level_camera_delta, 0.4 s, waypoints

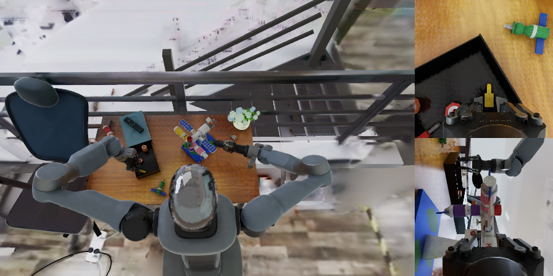R 40 1210 630, -96 -2 28, 2 -100 -1, 25. L -397 1343 517, 25 97 -5, -15 -2 -99, 24. Camera 1370, 0 88 48, 100 0 0

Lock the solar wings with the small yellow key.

R500500500500500500501 L503510499500500500499
